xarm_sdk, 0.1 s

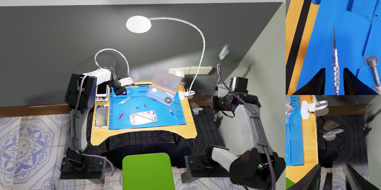R 252 -348 177, 49 1 -87, 1 -100 -1, 31. L 432 128 21, 13 -40 -90, -94 -34 2, 23. Camera -179 45 891, 56 -3 -83, -2 -100 3
right.set_servo_cartesian([252.2, -348.2, 176.5, -179.3, -29.4, 0.4])
right.set_gripper_position(293)
left.set_servo_cartesian([432.5, 128.4, 21.2, 179.0, -25.2, -69.5])
left.set_gripper_position(222)

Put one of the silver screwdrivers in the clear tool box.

right.set_servo_cartesian([252.1, -348.2, 176.5, -179.4, -29.4, 0.4])
right.set_gripper_position(292)
left.set_servo_cartesian([432.5, 128.4, 21.2, 179.0, -25.1, -69.5])
left.set_gripper_position(153)
